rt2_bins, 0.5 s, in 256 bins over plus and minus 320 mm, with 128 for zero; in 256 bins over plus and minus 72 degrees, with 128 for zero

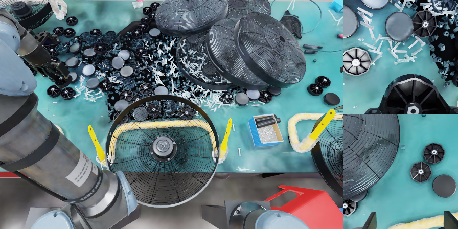R 541 -720 241, 26 5 -96, -24 -97 -11, 87. L 545 458 179, -12 -23 -97, -21 -94 25, 63. Camera 86 -5 819, 42 0 -91, 0 -100 0

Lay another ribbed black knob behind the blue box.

0 124 182 150 169 113 98 0 143 89 151 80 123 92 188
